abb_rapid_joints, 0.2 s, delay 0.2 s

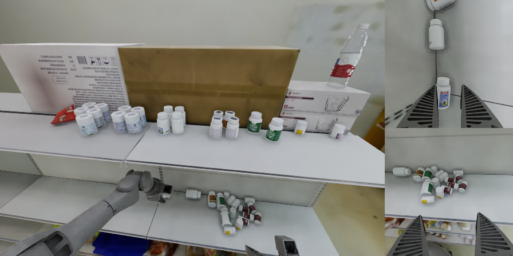R joints -100 0 6 -135 2 -44 5, 351 -258 131, 67 1 -74, -1 -100 -2, 119. L joints 29 29 39 -77 47 13 -50, 630 180 83, 44 -15 -88, -88 14 -46, 55. Base. Camera 58 24 855, 87 0 -50, 0 -100 0
T_ROB_R: MoveAbsJ [-99.7,-0.4,5.7,-135.5,2.3,-43.8,4.9], vmax, fine, tool0;
T_ROB_R: g_MoveTo 118.5;
T_ROB_L: MoveAbsJ [28.6,29.3,38.6,-76.5,46.8,12.8,-50.1], vmax, fine, tool0;
T_ROB_L: g_MoveTo 54.9;
Set_base [0.0,0.0,0.0];

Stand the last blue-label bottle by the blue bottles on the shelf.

T_ROB_L: MoveAbsJ [22.7,24.1,43.8,-68.5,52.0,14.3,-49.8], vmax, fine, tool0;
T_ROB_L: g_MoveTo 56.1;
Set_base [0.0,0.0,-0.1];
